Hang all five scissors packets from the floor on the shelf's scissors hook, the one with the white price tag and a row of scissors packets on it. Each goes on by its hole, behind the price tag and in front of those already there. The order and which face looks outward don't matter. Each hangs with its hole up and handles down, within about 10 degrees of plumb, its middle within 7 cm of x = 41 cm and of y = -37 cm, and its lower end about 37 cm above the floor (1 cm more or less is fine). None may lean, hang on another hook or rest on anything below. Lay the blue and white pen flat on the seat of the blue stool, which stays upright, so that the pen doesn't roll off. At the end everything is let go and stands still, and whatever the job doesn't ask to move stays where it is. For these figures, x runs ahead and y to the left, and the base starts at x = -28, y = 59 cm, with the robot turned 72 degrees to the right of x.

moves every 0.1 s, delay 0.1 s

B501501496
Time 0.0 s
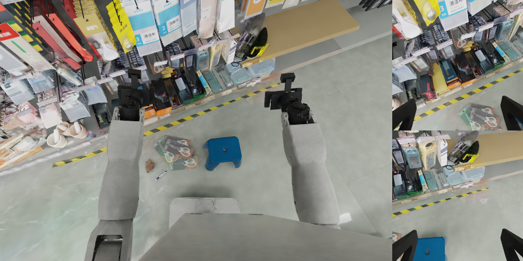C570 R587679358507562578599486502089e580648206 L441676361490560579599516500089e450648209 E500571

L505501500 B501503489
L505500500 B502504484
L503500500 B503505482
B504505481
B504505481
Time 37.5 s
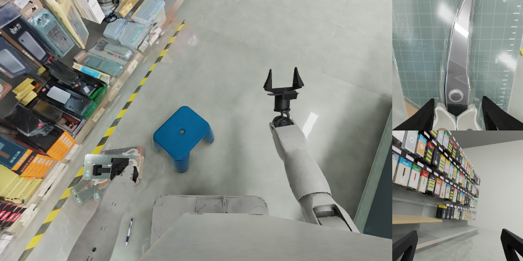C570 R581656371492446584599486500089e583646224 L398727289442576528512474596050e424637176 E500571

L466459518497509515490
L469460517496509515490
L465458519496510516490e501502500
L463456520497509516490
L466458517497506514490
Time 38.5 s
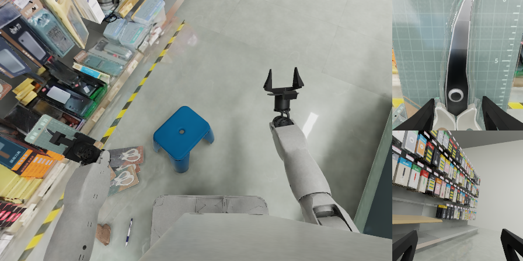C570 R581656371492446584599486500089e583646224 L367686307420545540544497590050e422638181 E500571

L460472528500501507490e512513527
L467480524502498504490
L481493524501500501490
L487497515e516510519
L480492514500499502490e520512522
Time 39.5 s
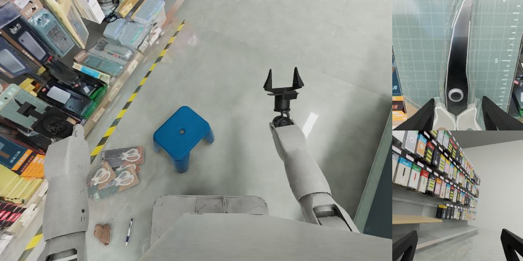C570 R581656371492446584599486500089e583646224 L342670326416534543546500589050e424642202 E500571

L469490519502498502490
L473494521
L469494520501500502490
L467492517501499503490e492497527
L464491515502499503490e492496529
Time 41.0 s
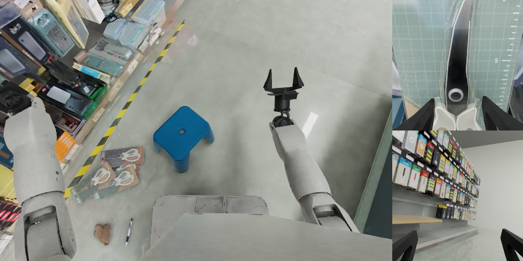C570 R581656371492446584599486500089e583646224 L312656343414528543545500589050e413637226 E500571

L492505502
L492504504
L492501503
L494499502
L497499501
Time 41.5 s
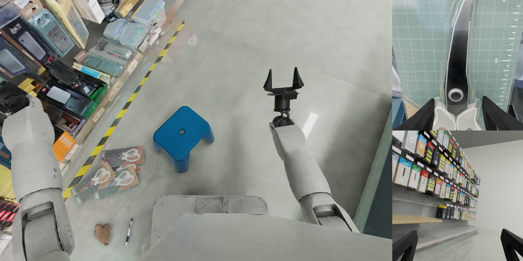C570 R581656371492446584599486500089e583646224 L309658344414529543545500589050e412636228 E500571

L498500501
L498500501
L498500500
hold
hold
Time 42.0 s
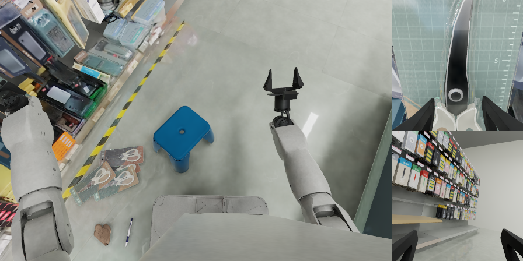C570 R581656371492446584599486500089e583646224 L309658344414528543545500590050e412636228 E500571

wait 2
L503500499
L506499497
L508499496
L509502495
L507506495
L502507497
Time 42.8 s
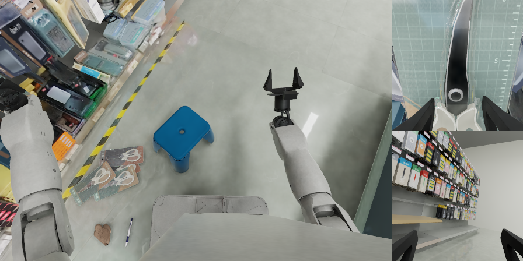C570 R581656371492446584599486500089e583646224 L311655345414527544545499589050e412636227 E500571

L498507499
L497508500
L497507500
L499502502
hold
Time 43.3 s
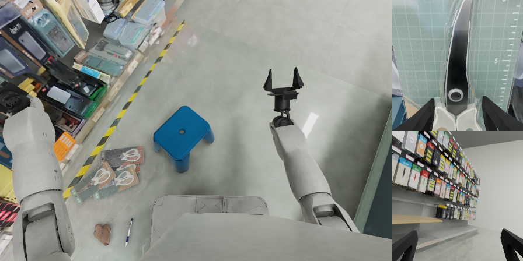C570 R581656371492446584599486500089e583646224 L310658344414529543545500590050e413636227 E500571

hold
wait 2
L498502500
L496502500
L495503501
L496502502
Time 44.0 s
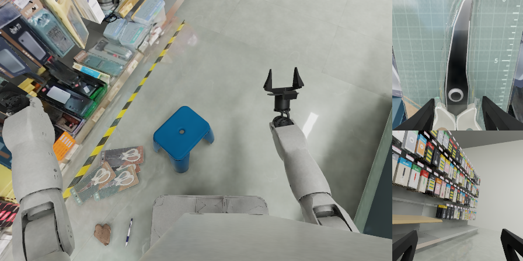C570 R581656371492446584599486500089e583646224 L309659344414529543545500589050e412636228 E500571

L496502503
L496502503
L495503502
L495504502
L495504503
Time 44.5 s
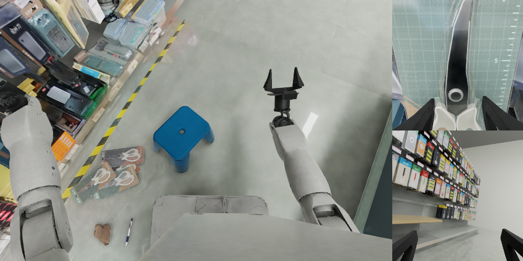C570 R581656371492446584599486500089e583646224 L307659345414528543544500590050e411635230 E500571

L494505503
L495503502
L497501501
hold
hold
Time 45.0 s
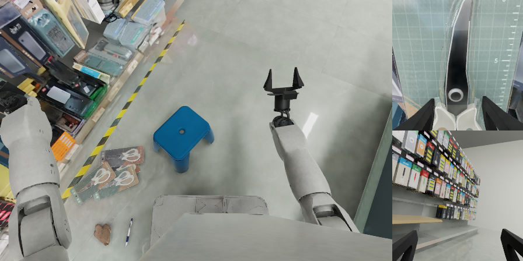C570 R581656371492446584599486500089e583646224 L305661345414529543544500590050e411634232 E500571

hold
L499501502500500502490
L498502503
L494503505502500503490
L490504507503500504490
L484504509502500505490
L480504510502499505490
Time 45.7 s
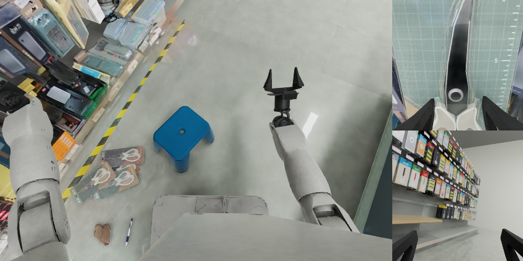C570 R581656371492446584599486500089e583646224 L302662348413523544545500589050e410633235 E500571

L478503510503499505490
L478502511503500505490
L487501507501500503490
L488501505501499503490
L488502506502500503490
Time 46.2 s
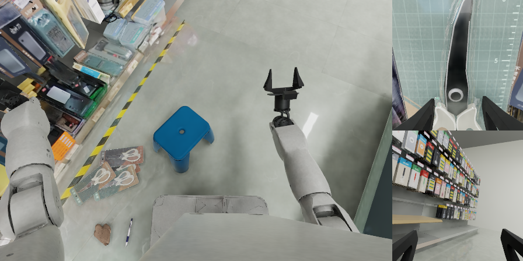C570 R581656371492446584599486500089e583646224 L294663352411514544544500590049e406627245 E500571

L487504507501500503490
L492502504
L494500504501500501490
L494501504501500501490
L493502503501500502490
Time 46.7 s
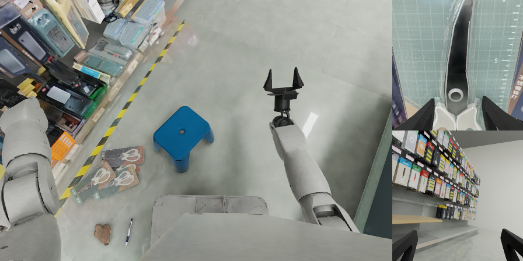C570 R581656371492446584599486500089e583646224 L290664354411510544544500590049e405623252 E500571

L493501504
L492501504501500502490
L493501504
L496499503
hold
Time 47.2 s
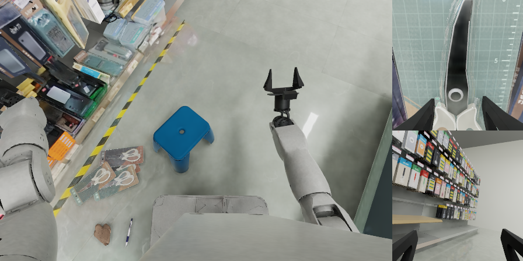C570 R581656371492446584599486500089e583646224 L287665355411507544544500590049e404618258 E500571

hold
hold
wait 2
L500501500500500500518
L500501500500500500518
L500502500500500500515
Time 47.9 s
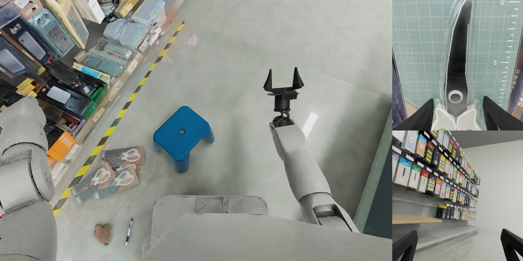C570 R581656371492446584599486500089e583646224 L286665356411506544544500590058e403618259 E500571

L500504500
L501503500
L501503500
L500504498
L503503498
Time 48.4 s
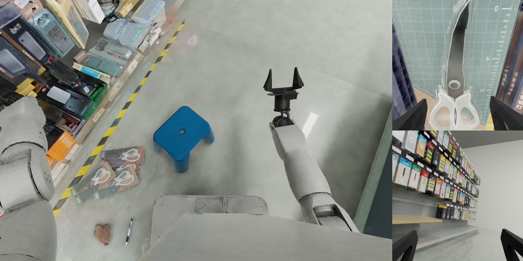C570 R581656371492446584599486500089e583646224 L286664356411506544544500590066e404618258 E500571

L506503496
L515504492
L521507487
L529514482
L522515486
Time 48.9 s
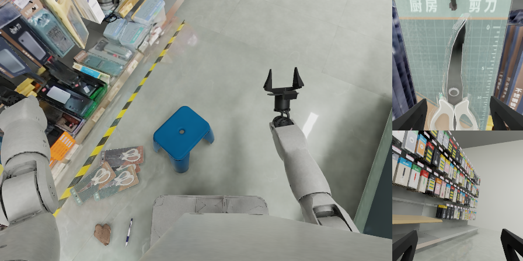C570 R581656371492446584599486500089e583646224 L291660354411504545545500589066e405623251 E500571

L524515483498500497500
L518509486498499497500
L523503484499501497500
L525512476497500495500
L529512472497500495500
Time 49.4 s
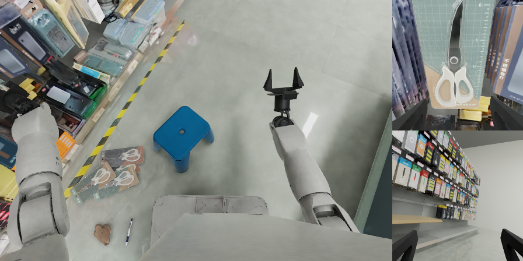C570 R581656371492446584599486500089e583646224 L302664348411509545545500589066e410632237 E500571

L521514480498500496500
L523515481498500495495
L526512478497500494495
L532506478498500495500
L521511481498500496500
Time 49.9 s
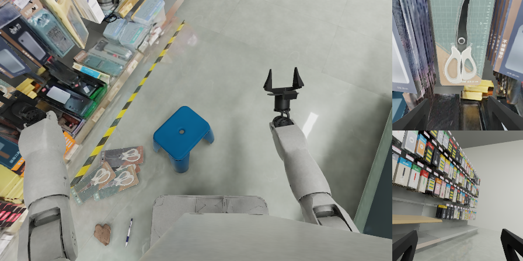C570 R581656371492446584599486500089e583646224 L315666338412517544545499589061e416638221 E500571

L521514480497500495500
L524512477497500495500
L529508474498500495500
L521511480498500496500e519508481
L522513480497500495495e521508482
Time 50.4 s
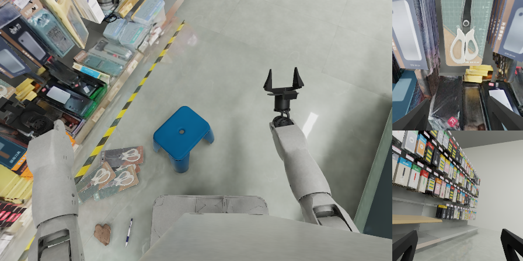C570 R581656371492446584599486500089e583646224 L324669329413524544545500589061e422642210 E500571

L525512477497499495495
L531507477498500495500
L521510481498500496500
L521513479497500495500
L525511477497500494500
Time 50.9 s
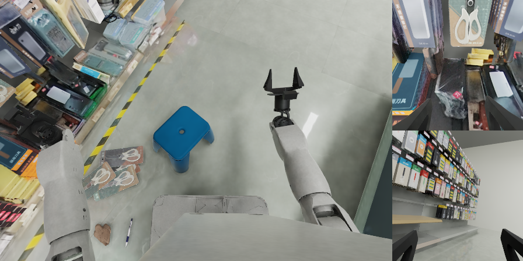C570 R581656371492446584599486500089e583646224 L335673320415532543545500589056e431644201 E500571

L531508475498500494500e531506478
L521510481498499496500e528505487
L523512481498499496495
L528512479497501495495
L530508474497500495500
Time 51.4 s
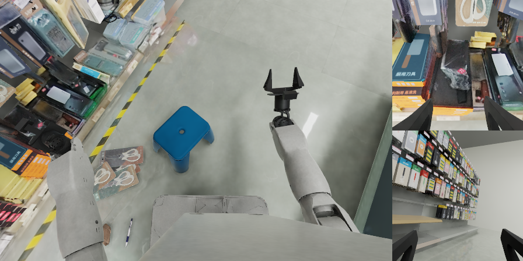C570 R581656371492446584599486500089e583646224 L347676311418540541545499589052e441646193 E500571

L519508479497499496500e525502487
L521511480498500495500e529502489
L526511478498500494500
L530507478498500495500
L521509480497500496500
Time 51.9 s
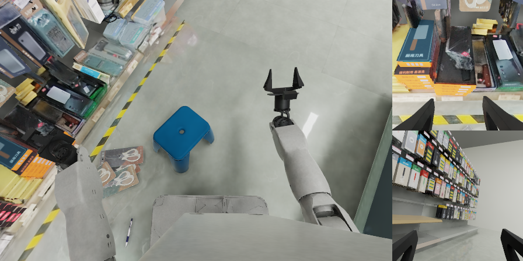C570 R581656371492446584599486500089e583646224 L357677302421546540545499590051e452646185 E500571

L517509483497500496495
L516507486498500496495
L515504487
L513506488499500498500
L511507489499499497500
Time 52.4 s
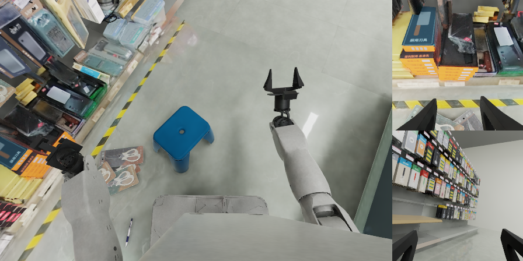C570 R581656371492446584599486500089e583646224 L364680295423551539545500589045e457644179 E500571

L509505491
L508504493499500498500
L507504493
L507505493
L508505493499500498500
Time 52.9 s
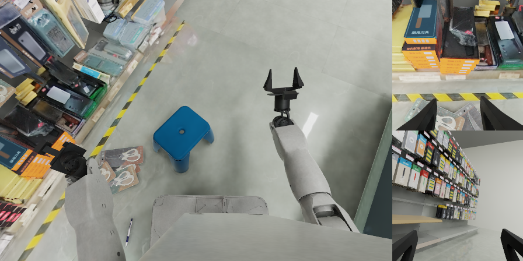C570 R581656371492446584599486500089e583646224 L368681292424553538545500589045e460643176 E500571

L505503494e497499493
L503502496e496499495
L501502498
hold
hold
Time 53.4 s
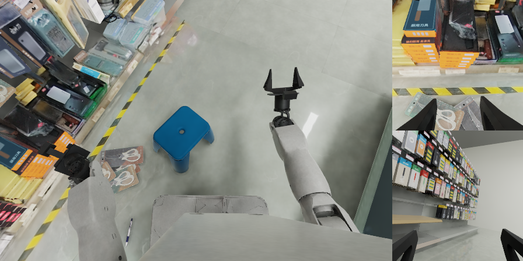C570 R581656371492446584599486500089e583646224 L371682291426555538545499589045e461643174 E500571

hold
L499504498499500500500e500501499
L498514497498503501500e499500497
L498528494496507503500e498499493
L498544487494511504500e497497489
L500558479491514504500e496495485
L504569472489517504500e496495483
L508577464487520503500e495494482
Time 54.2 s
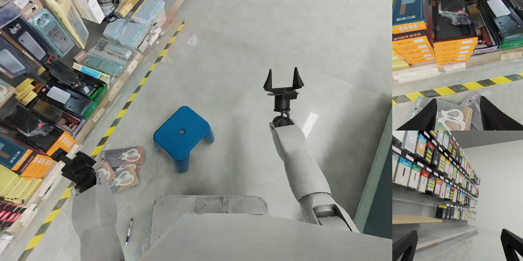C570 R581656371492446584599486500089e583646224 L371699287430555547560509579045e460641170 E500571

L515584454485523500500e494493481
L522589443484526498500e494492480
L528590430482527496500e494491480
L535589417480527493500e494491480
L540583408480526490500e494491481
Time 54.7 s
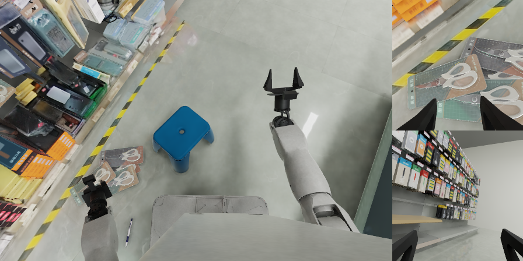C570 R581656371492446584599486500089e583646224 L382740264456569557589523540045e457638162 E500571

L543573402480525488500e494491482
L542560401481522487500e495492484
L539547406483519487500e495493486
L534535418486515488500e496494489
L525523436489511491500e497496492
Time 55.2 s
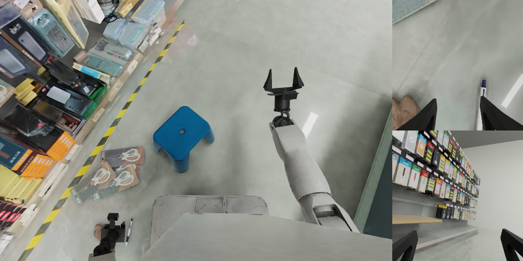C570 R581656371492446584599486500089e583646224 L405772214498592540600505494045e454633154 E500571

L514512461493506495500e498498495
L505505484497503498500e499499498
L501501498
L500501503
L500501503
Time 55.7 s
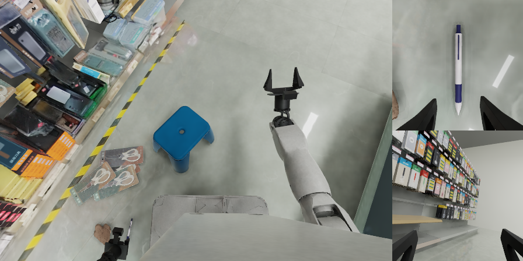C570 R581656371492446584599486500089e583646224 L408775203504594533599500489045e454632152 E500571

L501501502
L501501502
L501501502
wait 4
L501506503
L502510507
L502516512500499500493
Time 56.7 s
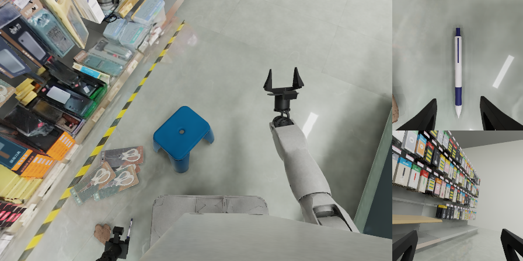C570 R581656371492446584599486500089e583646224 L409777205504594534599500488045e453633154 E500571

L502517514501500500493
L501516513
L500510509
L499509504
L499509502
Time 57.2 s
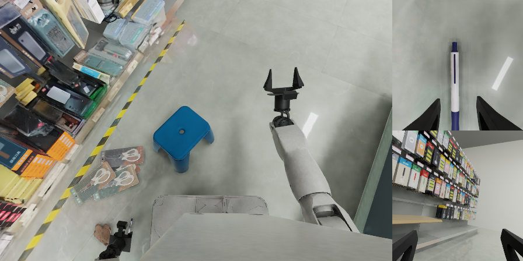C570 R581656371492446584599486500089e583646224 L410782210505594535599499488038e452637160 E500571

L500510501
L499508503
L499508503
L498508501
L499509500
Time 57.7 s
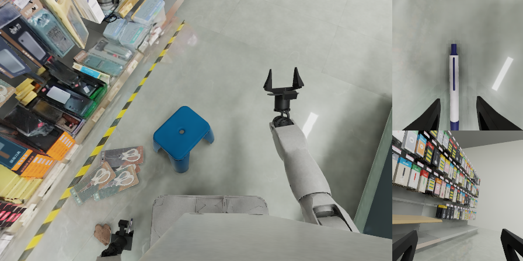C570 R581656371492446584599486500089e583646224 L410786211505594535599499488038e451639164 E500571

L499506500
L499503500
hold
L498501499
hold
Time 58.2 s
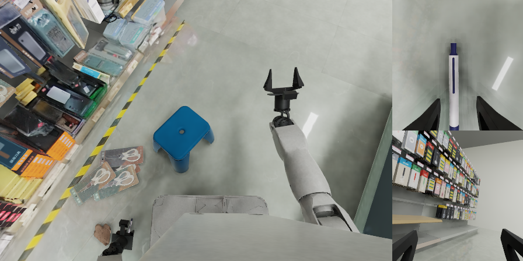C570 R581656371492446584599486500089e583646224 L410787211505594534599499488038e450639167 E500571

hold
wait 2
L500502499500499500495
L500502499499500500495
L500502500500500500490
L500501501500500500490
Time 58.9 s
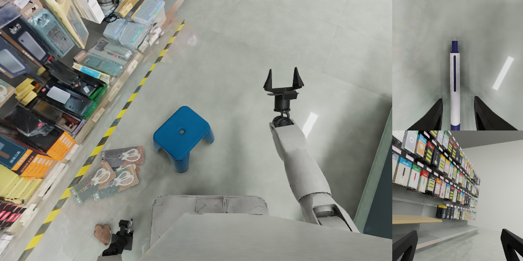C570 R581656371492446584599486500089e583646224 L410788210504594534599500488031e450639167 E500571

L500501501500500500490
L500501501500500500490
L500501500500500500490
L500501501500500500492
L500501500500500500494
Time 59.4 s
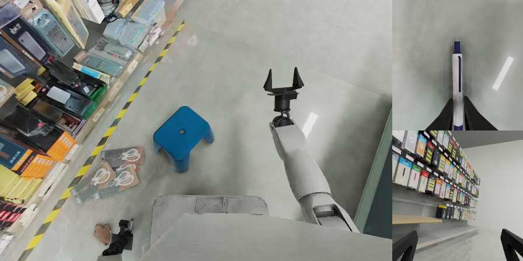C570 R581656371492446584599486500089e583646224 L410788210504594534599500488009e450640167 E500571

L500501500500500500495
L500501500500500500495
L500501500500500500495
L500501500500500500505
L500497500
L500492500
L500486496
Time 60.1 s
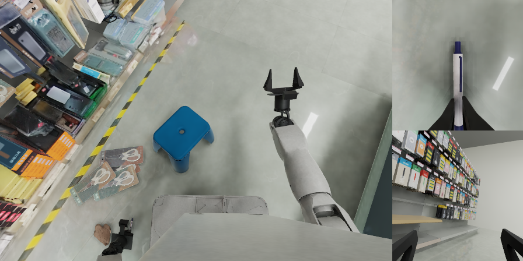C570 R581656371492446584599486500089e583646224 L409786213504593535599501488008e451639165 E500571

L501484488
L502481479
L503480478
L502487483
L501496490
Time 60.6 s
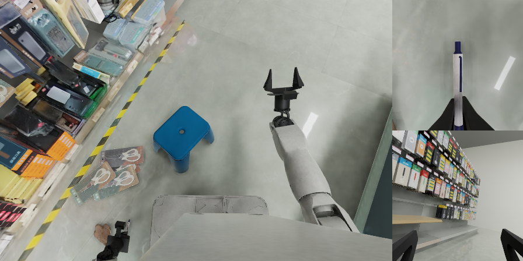C570 R581656371492446584599486500089e583646224 L408778209504594535599501486008e452635157 E500571

L501501496
L502501500
L502501500
hold
L502501500
hold
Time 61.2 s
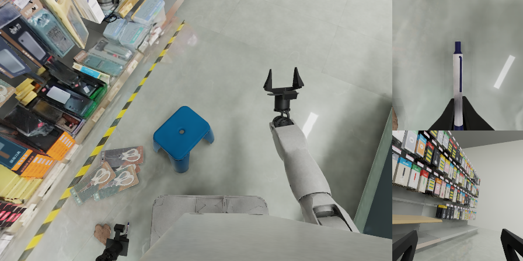C570 R581656371492446584599486500089e583646224 L408777207504594534599501487008e453634154 E500571

hold
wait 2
L500499505
L501496510501501501500
L502490522503504502500
L503487529503506502500
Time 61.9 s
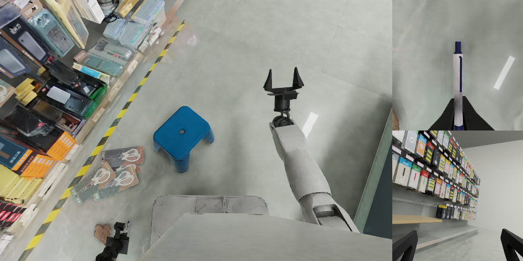C570 R581656371492446584599486500089e583646224 L408776210504593535599501486009e453634154 E500571

L502490525502505502500
L501489523502505502500
L502488525503506503500
L502485531504507503500
L502490522502504502500e493499498
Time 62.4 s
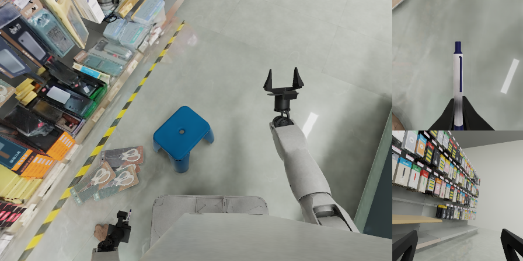C570 R581656371492446584599486500089e583646224 L411769225504591540597505478009e454633154 E500571

L501490521502504502500e492499498
L498487525503505503500
L499485530503506503500
L499490521502505502500
L501490521502505502500
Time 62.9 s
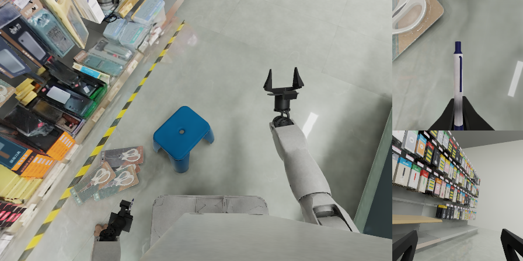C570 R581656371492446584599486500089e583646224 L413763237505590544595509471009e452633154 E500571

L504488526503506503500
L506484534504507503500
L502488525503504502500
L502488524502504502500
L506486526502505503500
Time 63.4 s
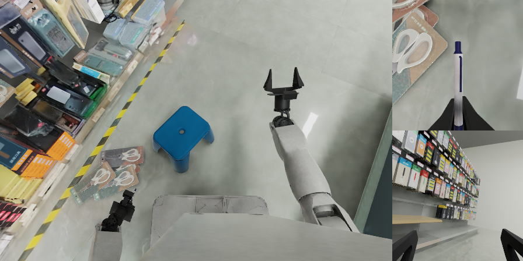C570 R581656371492446584599486500089e583646224 L416757250506588548592513464009e450634155 E500571

L507483531503507503500
L505488523503505502500
L507484529503506502500
L513477538503507503500
L518471547504509504500
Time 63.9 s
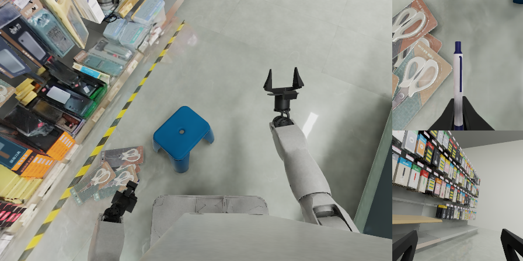C570 R581656371492446584599486500089e583646224 L420750261508586550588517457009e449634157 E500571

L521468554505510504500
L518473544504508503500
L513478535503506503500
L513481529502506503500
L507489518501504502500
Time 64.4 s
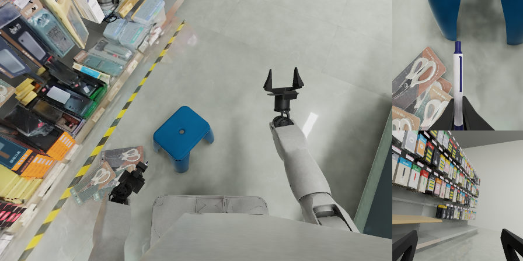C570 R581656371492446584599486500089e583646224 L430737282511584554581524447009e447637161 E500571

L509488519501504502500
L513486523501505502500
L517482529502506503500
L511486523502504502500
L510488522501504502500
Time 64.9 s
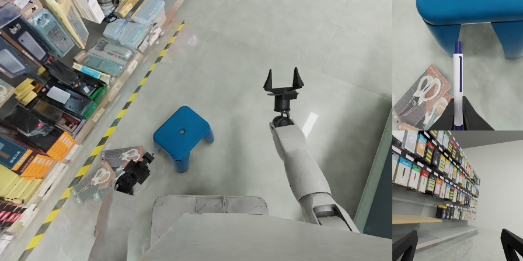C570 R581656371492446584599486500089e583646224 L437730292513583554576527441009e446638165 E500571

L514488523500505502500
L515485528501505502500
L511487523502504501500
L511489524501504501500
L515492524499504502500
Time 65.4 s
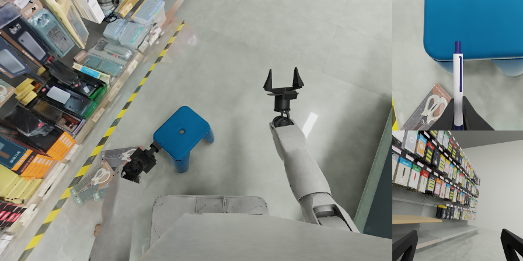C570 R581656371492446584599486500089e583646224 L446723304516583554571528436009e445641173 E500571

L517490529499505502500
L513491524501504501500
L511494525500503501500
L512499526497503501500
L516501530496504500500
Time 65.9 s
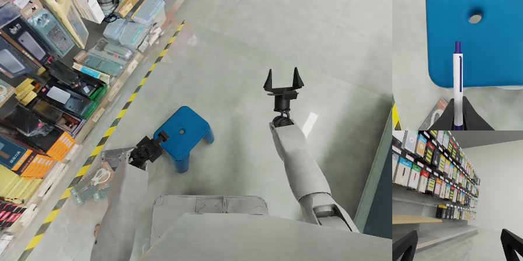C570 R581656371492446584599486500089e583646224 L453721314518585549567526430009e444644183 E500571

L513496526500503500500
L510499526499503500500
L514508525495503499500
L515512526493503499500
L511502527497502499500
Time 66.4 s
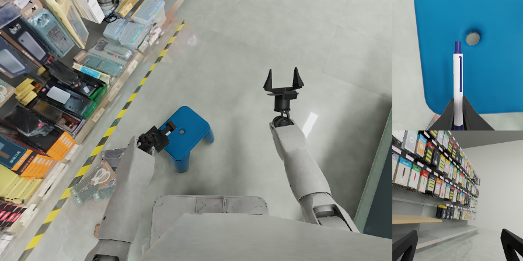C570 R581656371492446584599486500089e583646224 L461723324523588543564520425009e444646195 E500571

L507501523498502499500
L507507516496502499500
L507511512495501499500
L509508512497501499500
L507504512
